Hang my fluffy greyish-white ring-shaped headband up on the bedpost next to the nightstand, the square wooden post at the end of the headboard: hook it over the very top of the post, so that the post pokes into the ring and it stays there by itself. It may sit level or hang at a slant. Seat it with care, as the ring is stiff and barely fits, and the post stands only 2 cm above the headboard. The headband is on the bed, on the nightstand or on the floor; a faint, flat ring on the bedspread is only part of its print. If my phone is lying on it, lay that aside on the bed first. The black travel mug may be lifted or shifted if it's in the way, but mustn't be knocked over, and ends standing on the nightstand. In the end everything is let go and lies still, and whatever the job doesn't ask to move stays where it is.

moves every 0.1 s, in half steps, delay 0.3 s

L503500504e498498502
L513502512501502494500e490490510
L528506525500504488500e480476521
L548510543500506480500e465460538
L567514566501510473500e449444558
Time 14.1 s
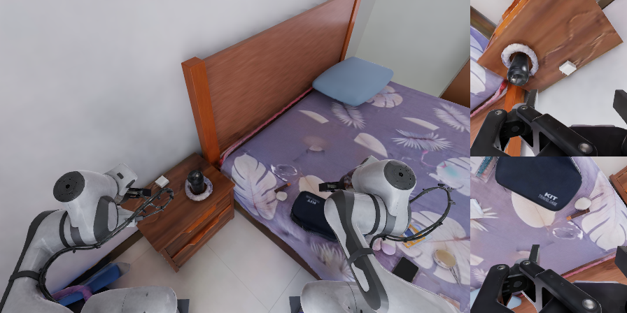C549 R583684370498588547400498500089e571640220 L402684366498588548400499497089e422639217

L584518583499512467500e435428579
L596524599496510462500e427416603
L604532609493508458500e426408627
L610542618491504457500e433406653
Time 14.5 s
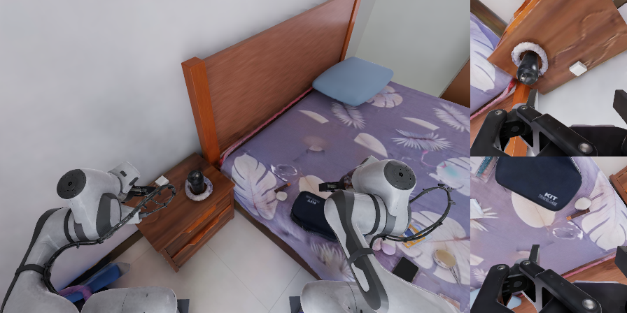C549 R583684370498588547400498500089e571640220 L408686370506588548400507499089e419636221

L614558626487498458500e446408674
L614576630484492460500e462414694
L613596630483486465500e484424712
L608616629480480471500e511438722
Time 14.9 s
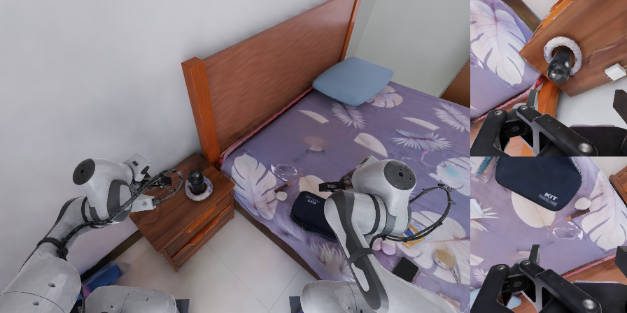C549 R583684370498588547400498500089e571640220 L423692383526586545404528502089e410625235

L599638623480476482500e540456726
L587656615480472492500e571474726
L575672605482468502500e602494720
L558684594484464513500e631516708
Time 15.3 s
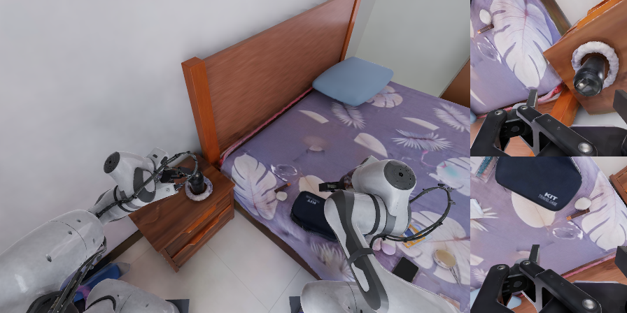C549 R583684370498588547400498500089e571640220 L440706398539583539411546493089e407615261

L541688581491464524500e655538689
L524686569496464531500e673560667
L508676558502462540500e692580638
L490658551512464551500e712600606
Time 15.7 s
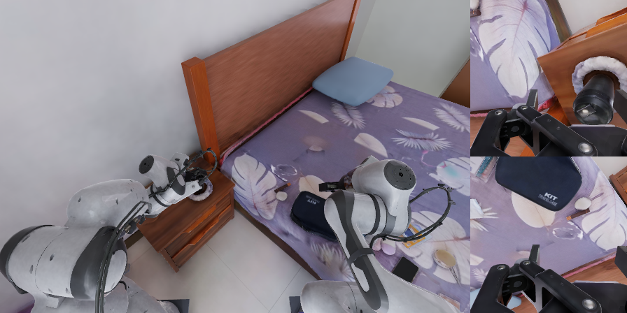C549 R583684370498588547400498500089e571640220 L451731409534587536414545474089e420613290

L477632548520468557500e715616574
L466600544527472560500e711628542
L462570543533478561500e699638512
L461538541539480559500e684644489
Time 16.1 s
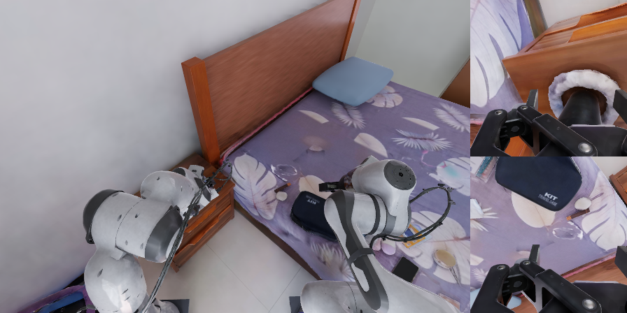C549 R583684370498588547400498500089e571640220 L453757413512591539415529457089e443623309

L469510537544484556500e667646468
L477486535547488552500e646646454
L488470531549492547500e624640446
L495458527548494543500e602632442
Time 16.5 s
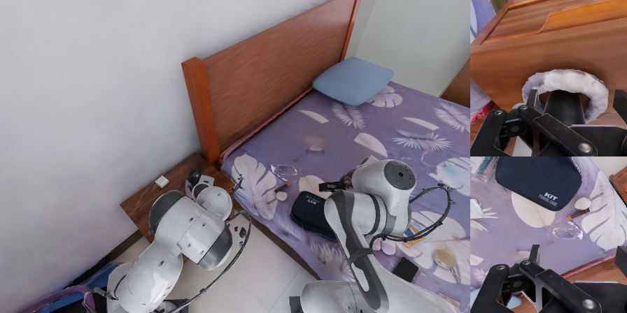C549 R583684370498588547400498500089e571640220 L448769416482585550414511450089e470640312

L501450522546496535500e584624440
L508450519541500532500e568610441
L511450516536502527500e552594446
L511456512530500518500e538576455
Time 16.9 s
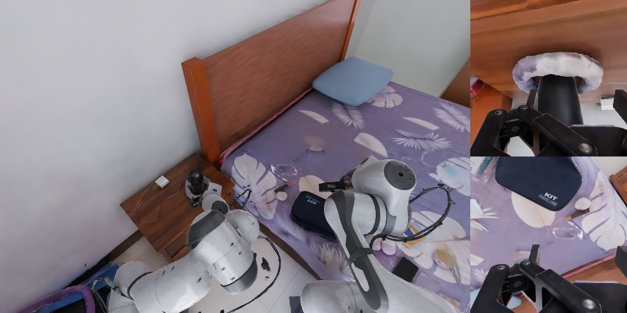C549 R583684370498588547400498500089e571640220 L445767418461566564415502447089e487657305

L510466510523500512500e526554468
L508474509516500507500e514532481
L506478507511500504500
L505480505508498500500
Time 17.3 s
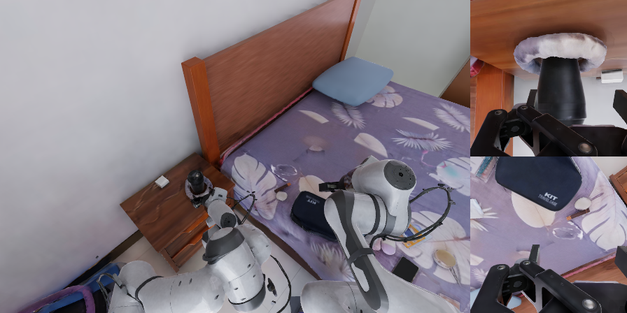C549 R583684370498588547400498500089e571640220 L446763419454551573415499448089e495670298

L505482503506498499500
L506484501
L506486501
L504486499
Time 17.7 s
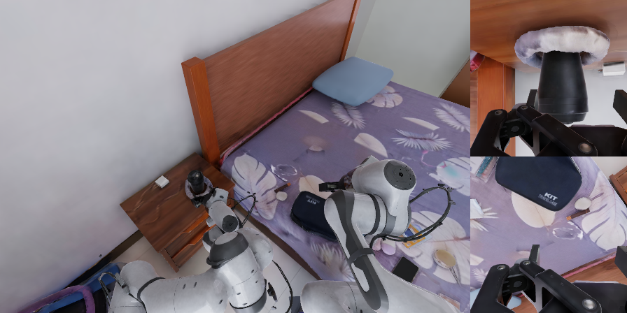C549 R583684370498588547400498500089e571640220 L446761420453547575415498448089e496673297

L504488499e501498494
L504488499
L504488501
L506488501
L506488501
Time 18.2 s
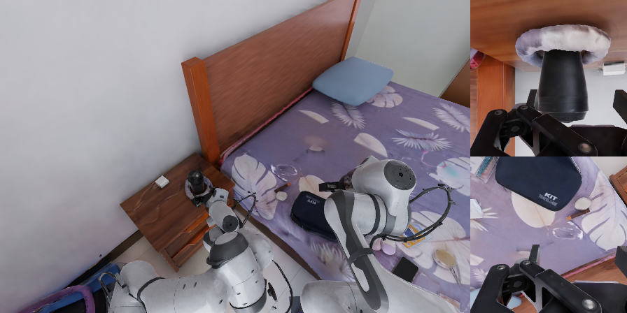C549 R583684370498588547400498500089e571640220 L446761420453546575415499448089e496673297

L506490499
L506490499
L506490499
L506490499
L495504524
L483520546
L476532560e513580514
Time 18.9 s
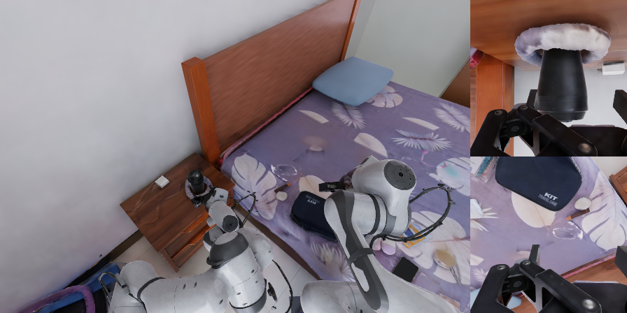C549 R583684370498588547400498500089e571640220 L446761420453546575415499447089e496674297

L469540566e511594516
L467542566
L478534550
L480530543
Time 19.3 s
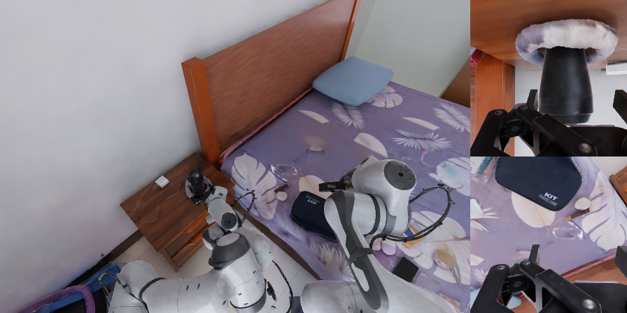C549 R583684370498588547400498500089e571640220 L444762424453546575415499448089e497678298

L481528539
L483526536
L483524534501498494500
L482524530501498494500e497550507
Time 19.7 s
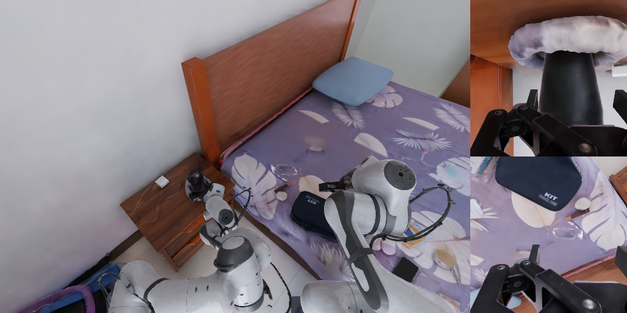C549 R583684370498588547400498500089e571640220 L441766431453545576414497448089e498689300

L486520523501498494500
L488518519
L489518517
L489518517
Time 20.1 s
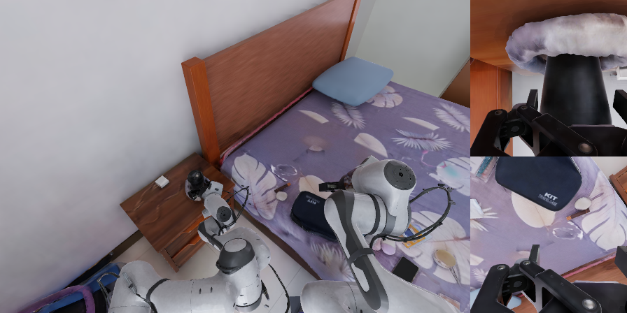C549 R583684370498588547400498500089e571640220 L439768435453545576414498448089e498695301

L488518519
L489516517
L488514513
L489512508
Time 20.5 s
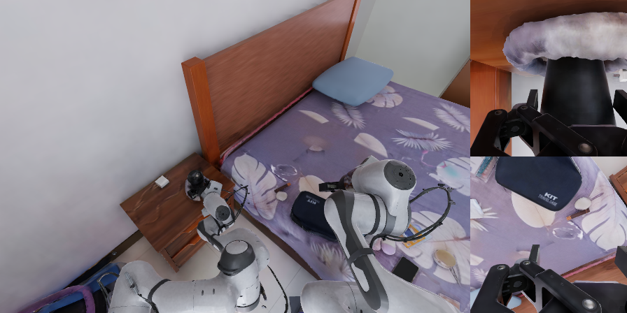C549 R583684370498588547400498500089e571640220 L438769437453545576414498449089e498699301

L491512506499496496500
L493510504499496494500
L495510503499496494500e496494511
L494510501499496496500
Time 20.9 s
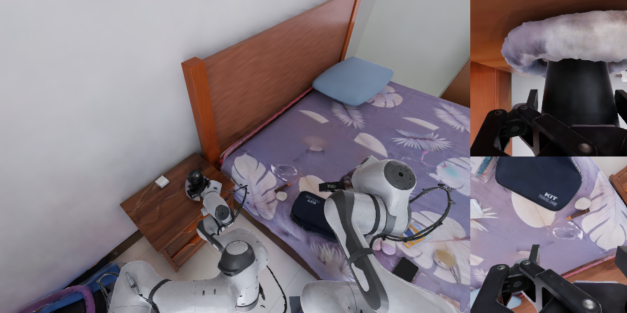C549 R583684370498588547400498500089e571640220 L437770439453544577414498449089e497701301

L494510501
L492510500
L491510498499496496500
L491510498499496496500
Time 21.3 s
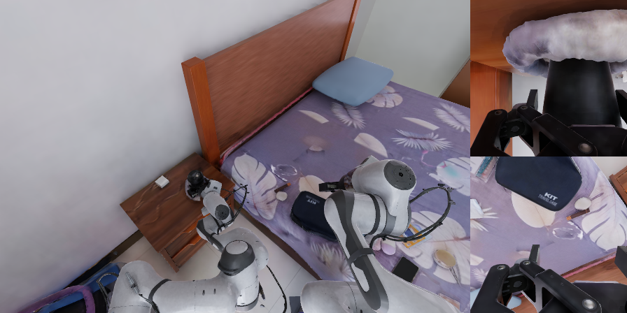C549 R583684370498588547400498500089e571640220 L437770439454544577414498449089e497701302

L491510498499496496500
L491510498499496496500
L491510498499496496500
L491510498499496496500
L491510498
L493508497
L495506497
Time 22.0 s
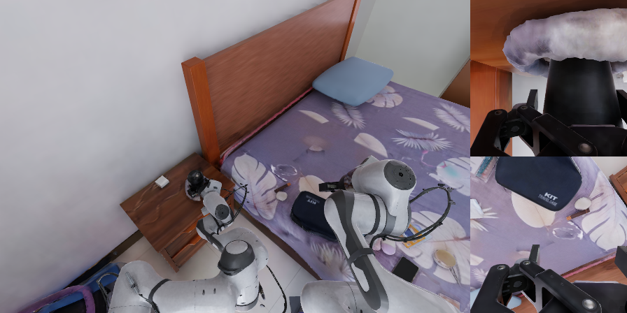C549 R583684370498588547400498500089e571640220 L437770440454544577414499449089e497701302

hold
L504500497
L504500497
L504498497
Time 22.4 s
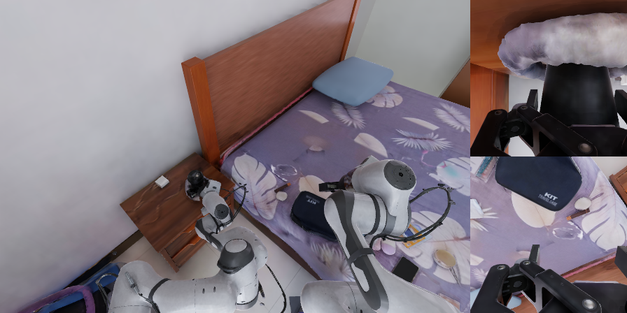C549 R583684370498588547400498500089e571640220 L436771440453545576415499448089e497701303

L504498497
L502498498
L502498498
L502498498
L502498498
L502498498
L502498498
L502498498
L502498498
L502498498
L502498498
L502498498
L502498498
L501498496
hold
L497498496
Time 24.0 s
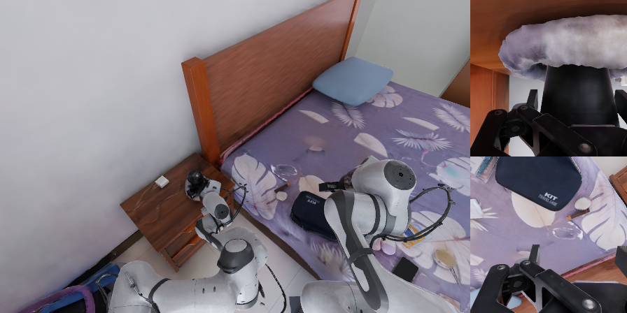C549 R583684370498588547400498500089e571640220 L436772440453545576415500448089e497701303

L498498498
hold
hold
L498498498500500500460
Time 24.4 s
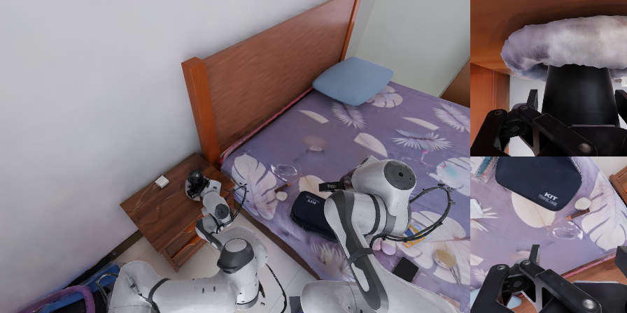C549 R583684370498588547400498500089e571640220 L437772439453546576415500448089e497700303

L498498498500500500460
L498498498500500500460
L498498498500500500460
L498498498500500500460
L498498498500500500460
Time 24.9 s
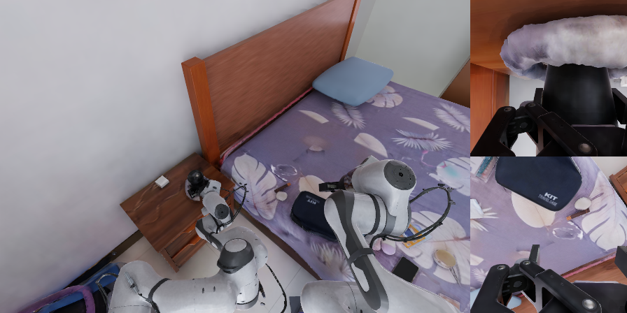C549 R583684370498588547400498500089e571640220 L436771439453546576415500447077e497700303

L498498498
L498498498
L498500498
L498500498
L500476500
L500452500
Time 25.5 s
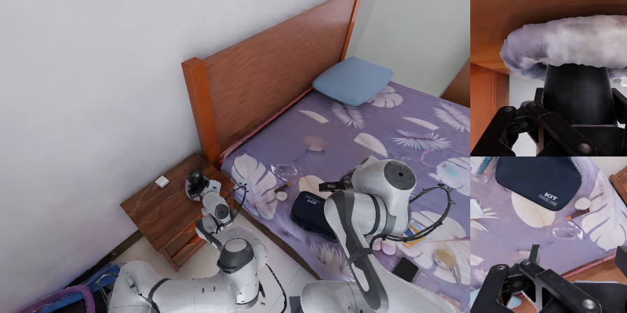C549 R583684370498588547400498500089e571640220 L436771439453546576415500447077e497700303

L500430500
L504412501
L493414493496500503490
L479424486496498501490
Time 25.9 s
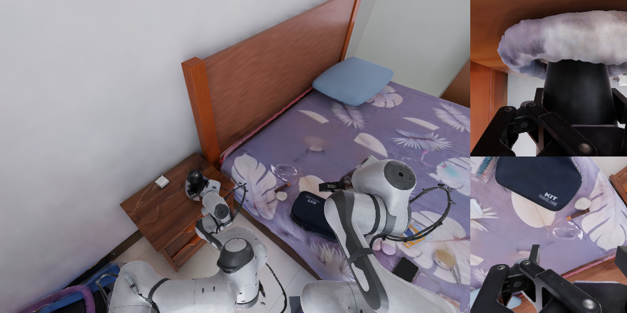C549 R583684370498588547400498500089e571640220 L436770439453545576415501447076e497699303

L450446476496492501490e502454491
L430464469496490503490e502482489
L430478469498490502490
L428484470499490504490
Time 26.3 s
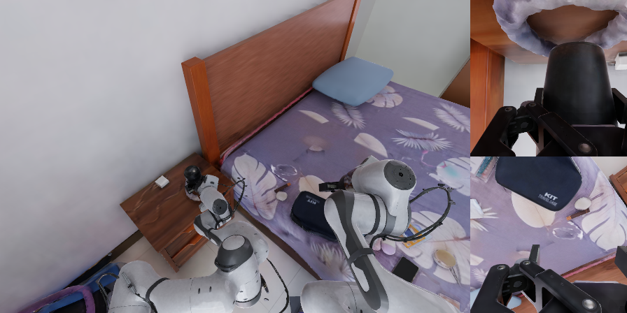C549 R583684370498588547400498500089e571640220 L433760439451545575417501445076e497691303

L427484474501490504490
L435480481501492504490
L427478484503490505490e502526500
L423476485504490507490e499528504
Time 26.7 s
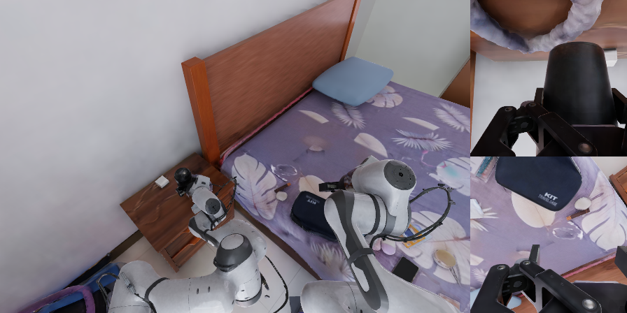C549 R583684370498588547400498500089e571640220 L421759433446547570421501438076e497689303

L428478488503490505490
L422482489503490505490
L418486490503490505490
L436484499503494505490
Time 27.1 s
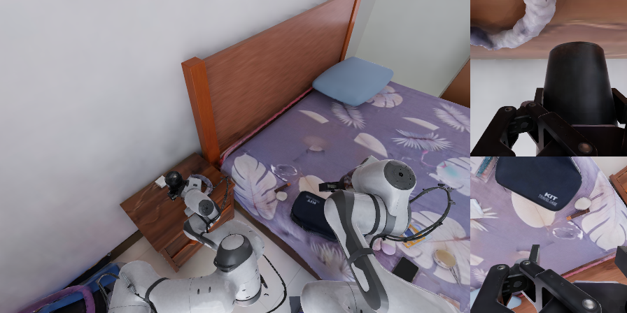C549 R583684370498588547400498500089e571640220 L410759427441548565426501433076e497690303

L458500507504498507490e497544513
L479514515504500507490e494550511
L494528520504504507490
L499534525503504505490
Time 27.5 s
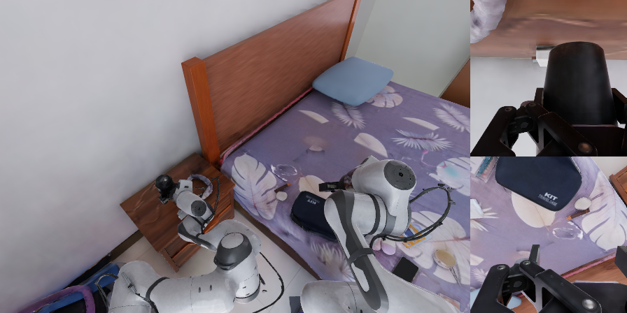C549 R583684370498588547400498500089e571640220 L399760423437548561431501427076e496692305

L499532527505504505490e493554514
L498518529506504507490e491544516
L498512529506504507490
L498504529506504507490
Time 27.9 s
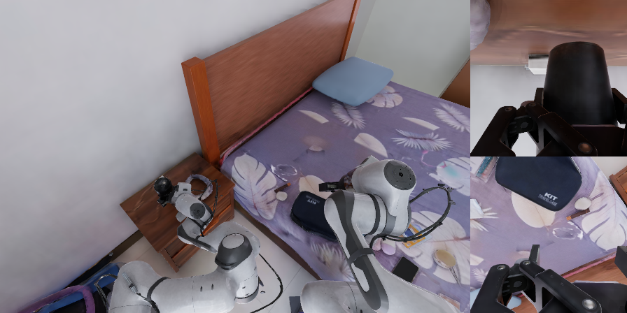C549 R583684370498588547400498500089e571640220 L397765421436549560432500427076e496696306

L497502527506502507490
L497504525506502509490
L497504523506502509490
L495504524506502509490
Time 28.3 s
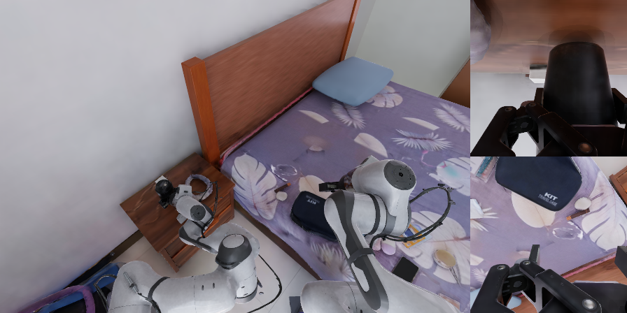C549 R583684370498588547400498500089e571640220 L397769422437549560431501427076e496699307

L495500524506502509490
L494500522506502507490
L496500521506502507490
L496500521506502507490
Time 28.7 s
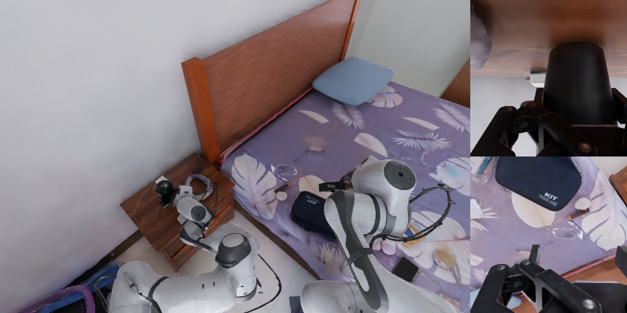C549 R583684370498588547400498500089e571640220 L397771422437549560431500427076e495701307

L496500521504502507490
L496500521504502507490
L496500519503502505490
L496500519503502505490
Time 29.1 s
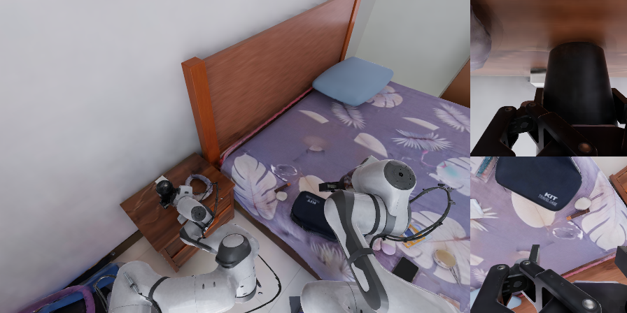C549 R583684370498588547400498500089e571640220 L397771422436548560431500427076e495701307

L496500519503502505490
L496500519503502505490
L496498519503502505490
L496498519503502505490
L496500519503502505490
L497500517503502505490
L497500517503502505490
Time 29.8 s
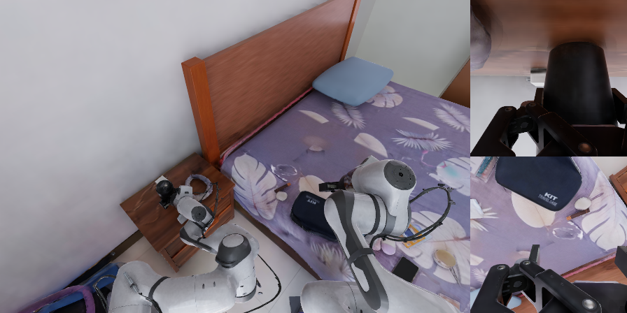C549 R583684370498588547400498500089e571640220 L397771423436548560431500427076e495701308

L499498515
L499498515
L499498515
L499498515
